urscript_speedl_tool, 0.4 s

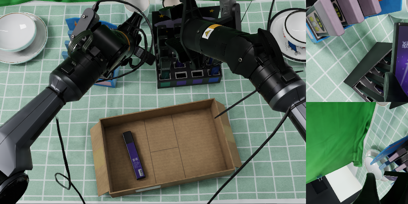R 30 580 417, -56 55 62, 19 81 -56, 61. L -65 650 419, 10 83 55, 53 -51 68, 22. Camera 851, -1 92 39, 100 1 0

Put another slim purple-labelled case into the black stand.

speedl(in_tool([-0.057, -0.021, 0.041, 0.05, -0.10, 0.43]), a=5) # right
rq_move(96) # right
speedl(in_tool([0.139, 0.010, 0.026, -0.08, 0.21, -0.39]), a=5) # left
rq_move(255) # left
